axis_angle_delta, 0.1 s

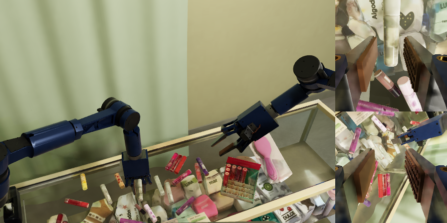R 518 -125 243, -9 74 -67, 37 65 67, 31. L 519 134 32, 0 0 -100, 12 -99 0, 26. Camera -120 30 936, 76 0 -65, -1 -100 -2

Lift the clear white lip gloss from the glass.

right position: 0.0 0.0 0.0; rotation: -0.54 -0.61 0.58 0.1; gripper: 3.2
left position: 0.0 0.0 -0.3; gripper: 2.7
